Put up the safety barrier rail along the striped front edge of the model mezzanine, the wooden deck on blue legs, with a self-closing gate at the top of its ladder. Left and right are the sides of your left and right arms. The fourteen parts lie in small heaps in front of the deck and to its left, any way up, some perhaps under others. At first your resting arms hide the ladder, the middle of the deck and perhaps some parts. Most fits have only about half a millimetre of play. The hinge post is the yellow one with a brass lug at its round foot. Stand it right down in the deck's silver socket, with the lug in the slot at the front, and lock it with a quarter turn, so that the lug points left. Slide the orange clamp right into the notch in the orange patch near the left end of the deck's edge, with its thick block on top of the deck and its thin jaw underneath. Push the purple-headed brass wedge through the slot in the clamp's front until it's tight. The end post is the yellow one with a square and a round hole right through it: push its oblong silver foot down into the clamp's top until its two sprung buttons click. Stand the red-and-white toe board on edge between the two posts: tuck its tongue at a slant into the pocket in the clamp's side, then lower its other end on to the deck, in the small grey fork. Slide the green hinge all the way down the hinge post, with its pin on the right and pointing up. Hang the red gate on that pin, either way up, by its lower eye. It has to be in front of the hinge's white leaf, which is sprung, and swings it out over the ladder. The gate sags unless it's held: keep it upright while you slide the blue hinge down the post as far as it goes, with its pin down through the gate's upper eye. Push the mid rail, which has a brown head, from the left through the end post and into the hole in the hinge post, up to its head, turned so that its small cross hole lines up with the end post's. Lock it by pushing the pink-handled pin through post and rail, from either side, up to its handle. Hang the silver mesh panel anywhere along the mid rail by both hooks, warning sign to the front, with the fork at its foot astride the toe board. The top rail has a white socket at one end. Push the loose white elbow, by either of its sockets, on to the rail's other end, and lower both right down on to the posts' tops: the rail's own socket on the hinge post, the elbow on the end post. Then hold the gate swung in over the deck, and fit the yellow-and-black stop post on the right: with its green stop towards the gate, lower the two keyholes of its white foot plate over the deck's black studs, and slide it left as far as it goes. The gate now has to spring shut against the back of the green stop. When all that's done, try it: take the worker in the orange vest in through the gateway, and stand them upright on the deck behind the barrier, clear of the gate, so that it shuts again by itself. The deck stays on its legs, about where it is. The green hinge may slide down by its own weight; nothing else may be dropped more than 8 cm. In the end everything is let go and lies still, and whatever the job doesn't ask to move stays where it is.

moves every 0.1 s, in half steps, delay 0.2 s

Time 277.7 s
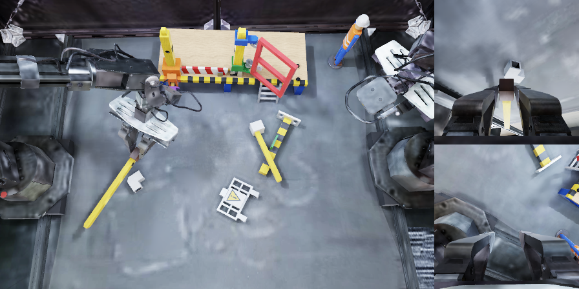C572 R585647319499600500548501413032 L454677301477589461413499549017

L479478554503452497490
L478480552501452497490
L476478551501452497490
L474480552501452497490
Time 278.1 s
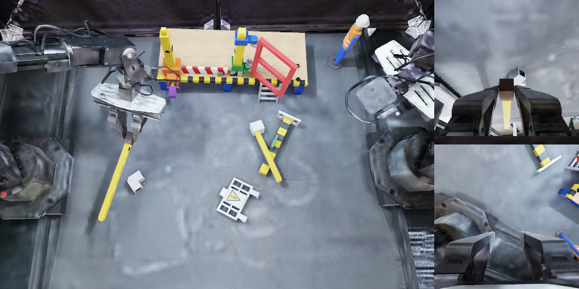C572 R585647319499600500548501413032 L450674310489590457403499523017

L473480550501452497490
L472480548501452497490
L470482547501452497490
L467482546501454497490
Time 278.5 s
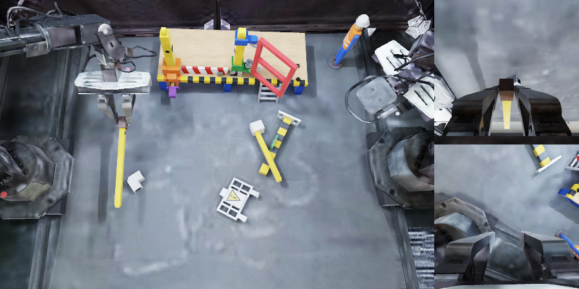C572 R585647319499600500548501413032 L446671319502590456400500496017

L467482546501452497490
L466482544501452497490
L464482543501452497490
L463484541501452497490
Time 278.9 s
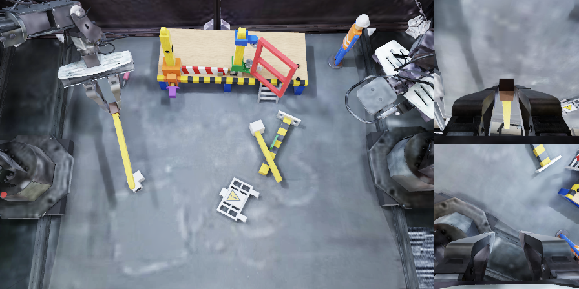C572 R585647319499600500548501413032 L441669327515590458405501468017

L463484541499452498490
L462484540499452498490
L464486543499452498490
L466484544501452497490
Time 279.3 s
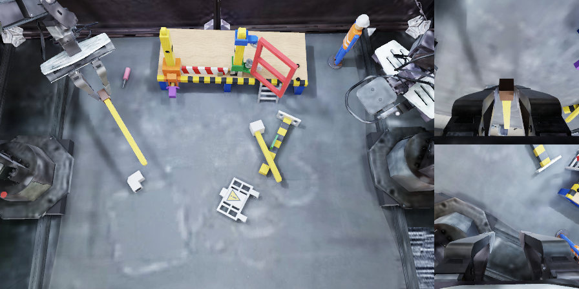C572 R585647319499600500548501413032 L435666334527589464418501443017

L467486546499452498490
L466486549499452498490
L467486551499454498490
L467484555501454497490
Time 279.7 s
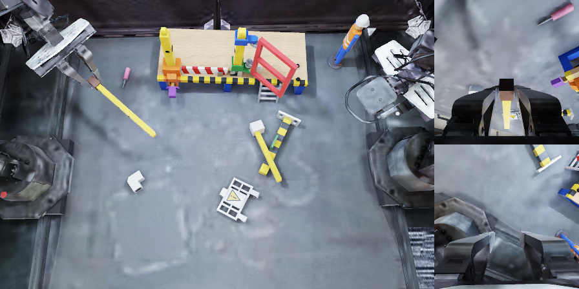C572 R585647319499600500548501413032 L430664341536589472437501423017

L466482560500452496490
L464480565502452495490
L463478563503454497490
L466480558501460497490
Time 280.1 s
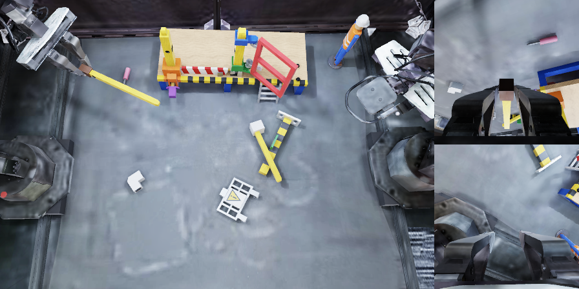C572 R585647319499600500548501413032 L424663349544588481460500408017

L472482548501468497490
L476484540503474497490
L480488534501478497490
L481490532501480497490
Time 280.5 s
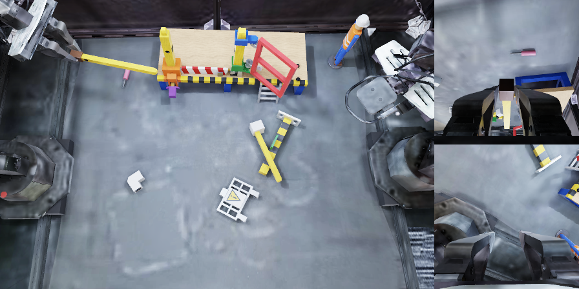C572 R585647319499600500548501413032 L419661357548587490481500402017

L482492529502482499490
L488494522502488499490
L498494516502492499490
L507494517502492499490
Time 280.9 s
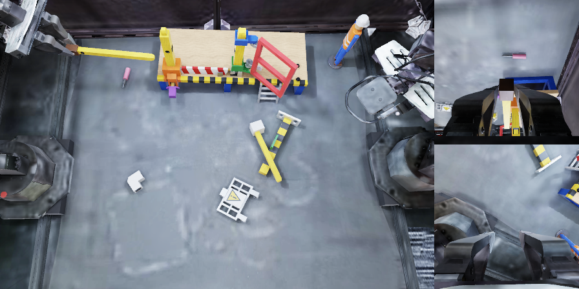C572 R585647319499600500548501413032 L417660360550587495490500400017

L511492517502492499490
L511492515502494499490
L507494512
L503494512
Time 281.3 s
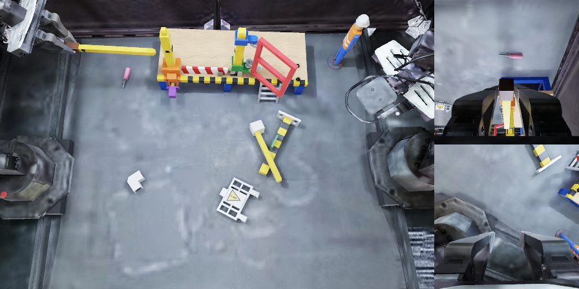C572 R585647319499600500548501413032 L417660361550587497494500400017

L500494511
L502494510
L499494509
L500496506
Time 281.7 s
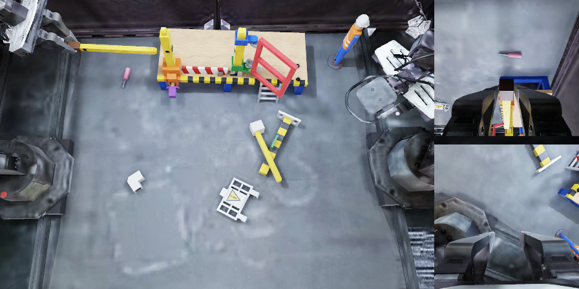C572 R585647319499600500548501413032 L418659362550587498495500400017

L500498504
hold
hold
hold
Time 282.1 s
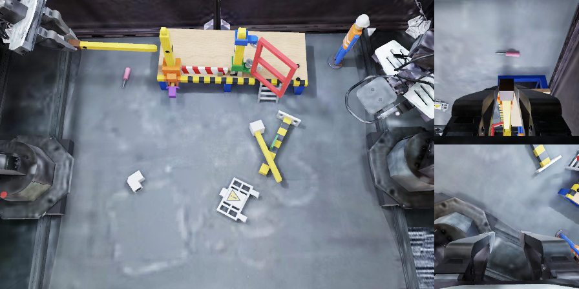C572 R585647319499600500548501413032 L418659363550587498495501400017

hold
L504500498
L510500498497500499490
L516498498
L520500496496500500490
L516498498
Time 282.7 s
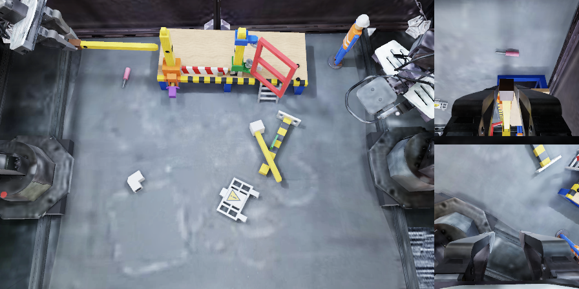C572 R585647319499600500548501413032 L419659363550586498496500400017

L510500498
L506500500
L506500500
L506500498
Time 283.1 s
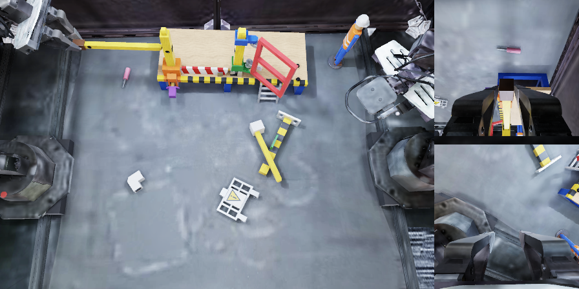C572 R585647319499600500548501413032 L421659362550586497497499400017

L506500500
L506500500
L506500500
L508500499
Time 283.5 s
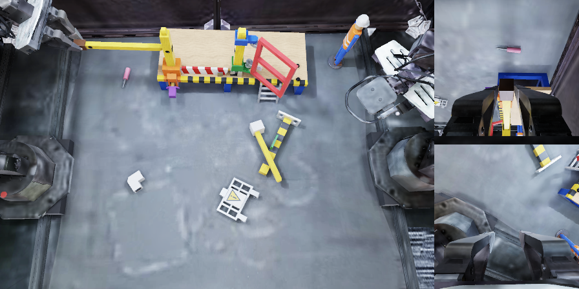C572 R585647319499600500548501413032 L422659362550586497497498400017

L510500498
L514500498
L518500497
L514500498
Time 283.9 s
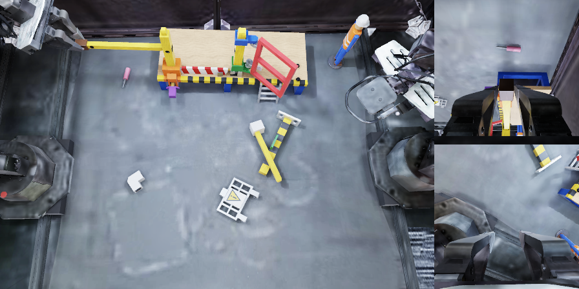C572 R585647319499600500548501413032 L423659362550586497497498400017

L514500498
L515500500
L515500500
L516500498
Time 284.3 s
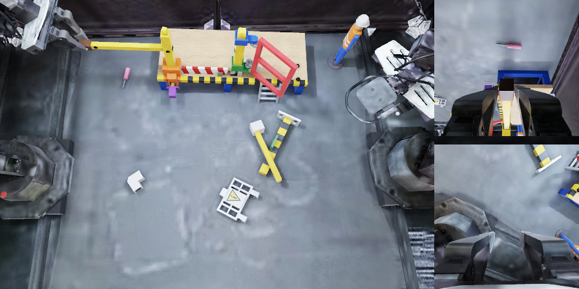C572 R585647319499600500548501413032 L425659362550586497497498400017

L517500499
L517500499
L517498499
L518500497
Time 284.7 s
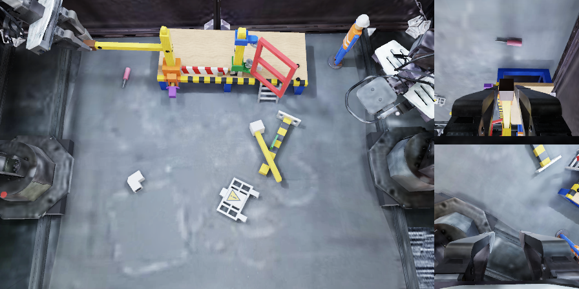C572 R585647319499600500548501413032 L427659362550586497496498400017

L517500499
L513500499
L506500500
hold
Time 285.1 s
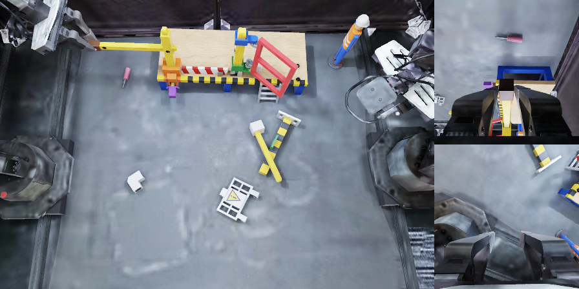C572 R585647319499600500548501413032 L430659362550586497496498400017

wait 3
L508500499
L513500499
L514500498
L514500498
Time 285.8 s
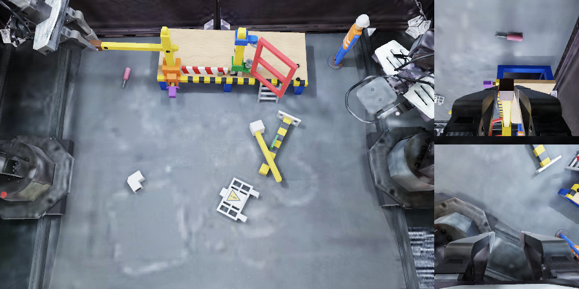C572 R585647319499600500548501413032 L431659362550586497496498400017

L515498500
L513500501
L515498500
L515500500
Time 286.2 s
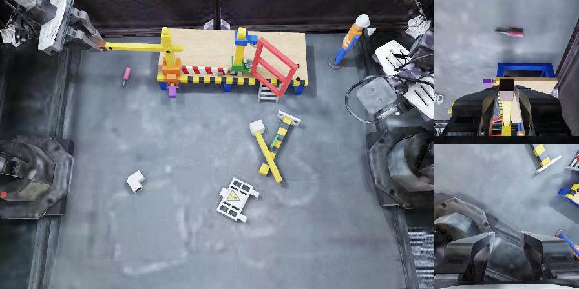C572 R585647319499600500548501413032 L434659362550586497496498400017

L514498498
L514500498
L515500500
L513500501
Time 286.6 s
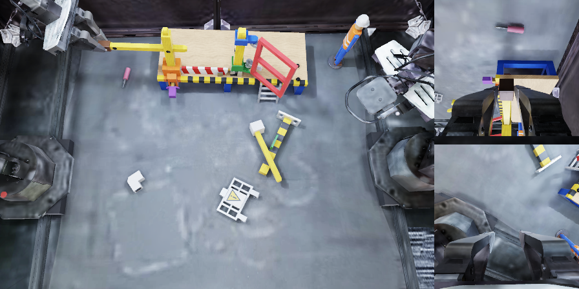C572 R585647319499600500548501413032 L436659362550586496496498400017

L515498500
L515498500
L515498500
L514500498
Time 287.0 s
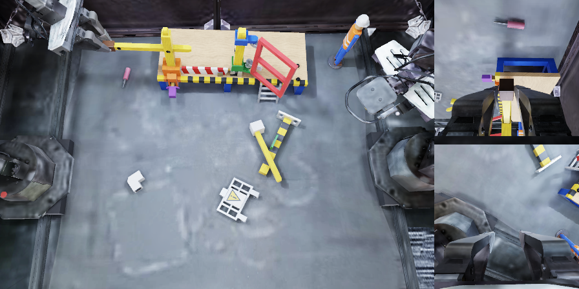C572 R585647319499600500548501413032 L439659362550586496496498400017

L515498500
L513498501
L515500500
L515500500
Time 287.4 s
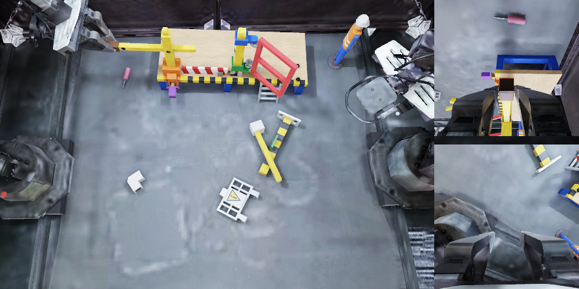C572 R585647319499600500548501413032 L441659362550586496496498400017

L515498500
L514500498
L515500500
L515498500
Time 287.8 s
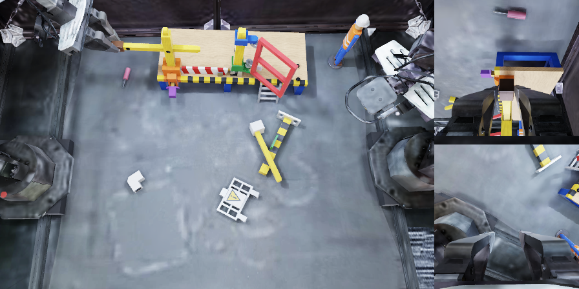C572 R585647319499600500548501413032 L444659361551586496496498400017

L515498500
L515500500
L513498499
L514498498
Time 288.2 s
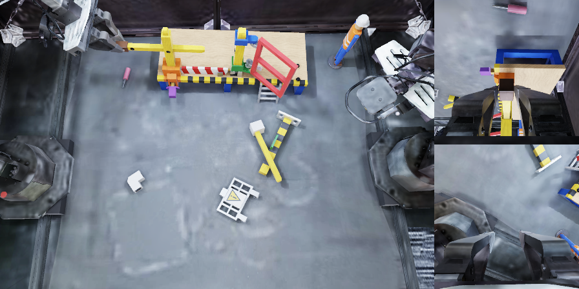C572 R585647319499600500548501413032 L446659361550586496496498400017

L515498500
L515498500
L515498500
L515500500
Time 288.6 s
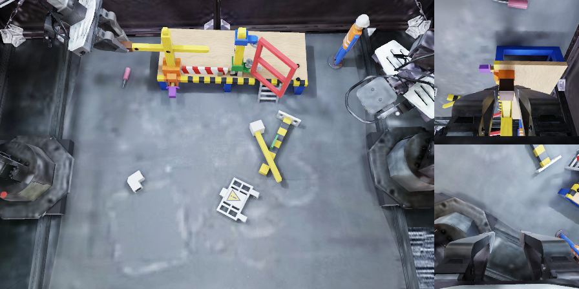C572 R585647319499600500548501413032 L449659361550586496496498400017

L515498500
L515498500
L515498500
L515498500
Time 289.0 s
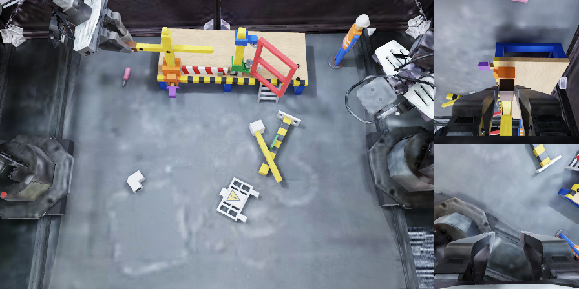C572 R585647319499600500548501413032 L451659361550586496496498400017

L515498500
L515498500
L513498501
L513498501
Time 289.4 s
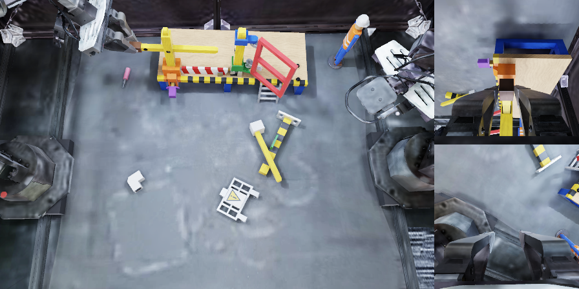C572 R585647319499600500548501413032 L454659361551586496496498400017

L515498500
L514498498
L515498500
L515496500
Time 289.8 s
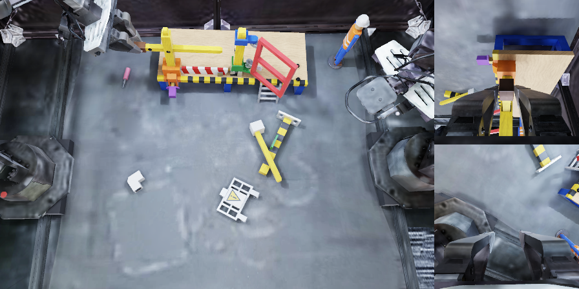C572 R585647319499600500548501413032 L457659361551586496496498400017

L513498499
L513496501
L515498500
L515498500
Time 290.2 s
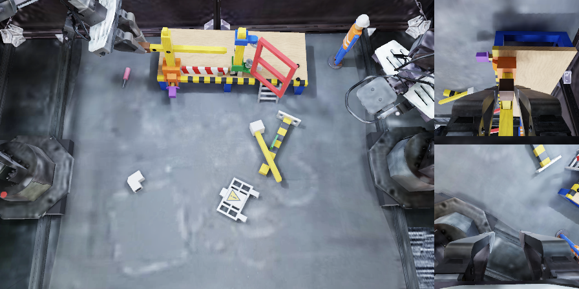C572 R585647319499600500548501413032 L459659361551586496496497400017

L509498501
L503496501
hold
hold
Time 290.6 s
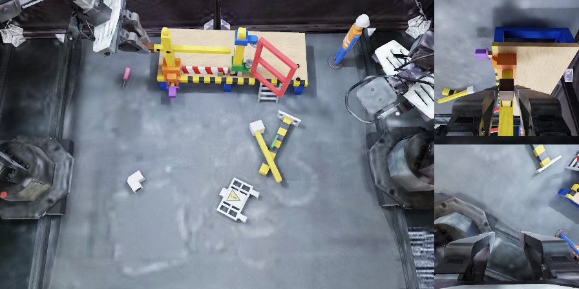C572 R585647319499600500548501413032 L461659361551586496496498400017

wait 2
L504498500
L509498501
L509500501
L509498501
L506500500
L504500500
